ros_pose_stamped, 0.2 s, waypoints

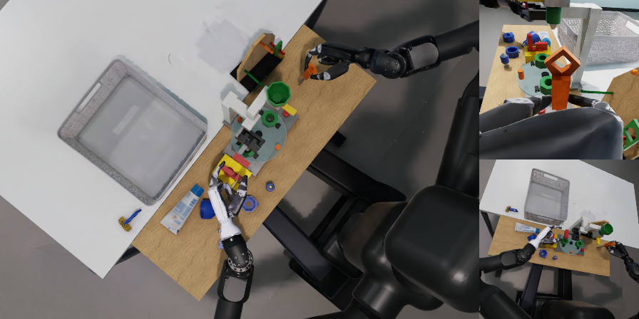R 415 -256 175, 27 90 -35, 96 -25 10, 17, tips -30 98 159, -34 135 174, -32 94 110, -52 98 108, -68 101 103. L 416 77 193, 0 -100 9, 100 0 -1, 56, tips -7 103 161, -6 180 165, 9 105 109, 27 109 111, 48 115 108. Camera 356 140 1351, 6 -8 -99, -81 -59 0
right_pose: {position: {x: 0.4154, y: -0.2558, z: 0.1755}, orientation: {x: -0.631, y: -0.524, z: -0.475, w: 0.318}}
right_gripper: {position: 0.0168}
right_thumb: {thumb_x: -0.0304, thumb_y: 0.0979, thumb_z: 0.1591}
right_index: {index_x: -0.0338, index_y: 0.1355, index_z: 0.1743}
right_middle: {middle_x: -0.0319, middle_y: 0.0939, middle_z: 0.1103}
right_ring: {ring_x: -0.0517, ring_y: 0.0977, ring_z: 0.1076}
right_little: {little_x: -0.0676, little_y: 0.1011, little_z: 0.1030}
left_pose: {position: {x: 0.4159, y: 0.0767, z: 0.1932}, orientation: {x: 0.475, y: 0.480, z: -0.523, w: 0.520}}
left_gripper: {position: 0.0561}
left_thumb: {thumb_x: -0.0070, thumb_y: 0.1029, thumb_z: 0.1612}
left_index: {index_x: -0.0064, index_y: 0.1798, index_z: 0.1654}
left_middle: {middle_x: 0.0091, middle_y: 0.1055, middle_z: 0.1090}
left_ring: {ring_x: 0.0273, ring_y: 0.1095, ring_z: 0.1108}
left_little: {little_x: 0.0478, little_y: 0.1152, little_z: 0.1080}

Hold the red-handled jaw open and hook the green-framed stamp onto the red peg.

right_pose: {position: {x: 0.4336, y: -0.2558, z: 0.1762}, orientation: {x: -0.672, y: -0.459, z: -0.481, w: 0.326}}
right_gripper: {position: 0.0000}
right_thumb: {thumb_x: -0.0306, thumb_y: 0.0978, thumb_z: 0.1592}
right_index: {index_x: -0.0337, index_y: 0.1349, index_z: 0.1741}
left_pose: {position: {x: 0.4160, y: 0.0768, z: 0.1932}, orientation: {x: 0.475, y: 0.480, z: -0.523, w: 0.520}}
left_gripper: {position: 0.0607}
left_thumb: {thumb_x: -0.0070, thumb_y: 0.1030, thumb_z: 0.1612}
left_index: {index_x: -0.0063, index_y: 0.1793, index_z: 0.1656}
